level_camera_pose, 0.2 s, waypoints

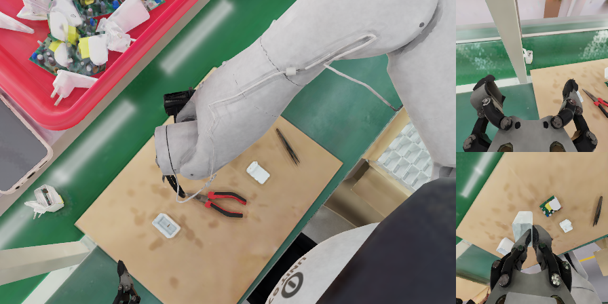R -61 781 154, -3 99 16, 98 0 18, 2. L -258 714 -110, -64 26 72, 75 0 66, 120. Camera 898, 0 98 20, 100 0 0
R485695288497599516598500518002 L436678222436526572575500566120

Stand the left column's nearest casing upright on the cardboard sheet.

R473697282497598517599500515000
